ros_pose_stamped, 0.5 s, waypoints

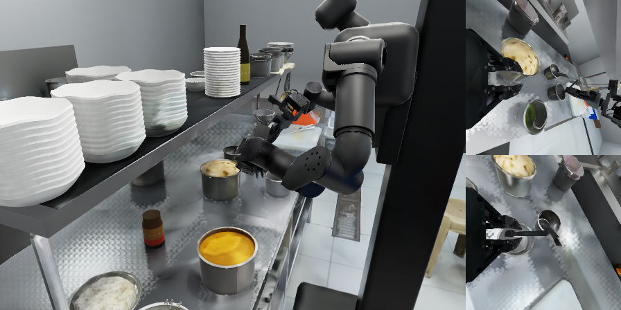R 357 -305 141, 50 3 -86, -35 -91 -23, 20. L 353 35 157, 38 -73 -57, -92 -22 -33, 30. Camera -6 1089 701, 33 -85 -40, -93 -36 0
right_pose: {position: {x: 0.3567, y: -0.3047, z: 0.1412}, orientation: {x: -0.944, y: 0.204, z: -0.251, w: 0.068}}
right_gripper: {position: 0.0202}
left_pose: {position: {x: 0.3527, y: 0.0348, z: 0.1573}, orientation: {x: 0.646, y: -0.606, z: 0.438, w: 0.153}}
left_gripper: {position: 0.0296}

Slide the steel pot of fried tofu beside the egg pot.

right_pose: {position: {x: 0.3567, y: -0.3048, z: 0.1412}, orientation: {x: -0.943, y: 0.205, z: -0.252, w: 0.069}}
right_gripper: {position: 0.0000}
left_pose: {position: {x: 0.3667, y: 0.0009, z: 0.1546}, orientation: {x: 0.630, y: -0.619, z: 0.443, w: 0.154}}
left_gripper: {position: 0.0285}
